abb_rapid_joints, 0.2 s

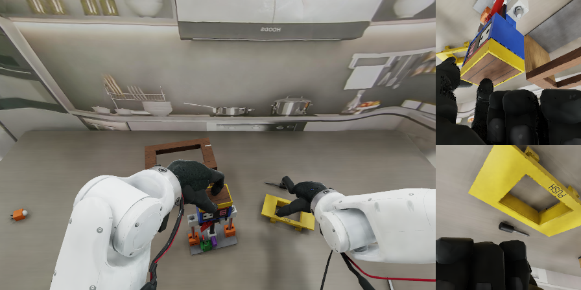R joints 2 -46 -55 -94 22 29 -25, 498 -221 74, 3 40 -92, -96 28 9, 88, tips -61 -98 178, -57 -211 179, -15 -132 119, 0 -126 108, 13 -127 98. L joints 89 -97 -74 -126 88 -15 -69, 402 5 237, -12 -61 -78, 99 1 -16, 29, tips -12 136 189, -11 175 184, -9 142 118, 2 139 106, 16 129 87. Camera 96 -6 694, 72 1 -69, 3 -100 1
T_ROB_R: MoveAbsJ [2.2,-46.3,-54.6,-94.3,21.6,28.8,-25.3], vmax, fine, tool0;
T_ROB_R: g_MoveTo 87.8;
T_ROB_R: Set_thumb [-60.8,-98.0,177.9];
T_ROB_R: Set_index [-57.0,-210.8,179.0];
T_ROB_R: Set_middle [-14.8,-132.0,118.9];
T_ROB_R: Set_ring [-0.2,-126.5,107.5];
T_ROB_R: Set_little [12.5,-127.5,98.0];
T_ROB_L: MoveAbsJ [89.1,-97.1,-73.6,-126.4,88.4,-15.0,-68.6], vmax, fine, tool0;
T_ROB_L: g_MoveTo 29.0;
T_ROB_L: Set_thumb [-11.9,135.6,189.1];
T_ROB_L: Set_index [-11.5,174.6,184.0];
T_ROB_L: Set_middle [-9.2,141.9,117.9];
T_ROB_L: Set_ring [1.9,139.1,106.0];
T_ROB_L: Set_little [16.2,129.1,86.9];

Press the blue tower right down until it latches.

T_ROB_R: MoveAbsJ [0.6,-46.6,-54.8,-93.7,20.9,30.4,-27.5], vmax, fine, tool0;
T_ROB_R: g_MoveTo 89.0;
T_ROB_R: Set_thumb [-60.0,-98.5,178.2];
T_ROB_R: Set_index [-56.2,-210.2,179.4];
T_ROB_R: Set_little [12.6,-127.5,98.1];
T_ROB_L: g_MoveTo 30.5;
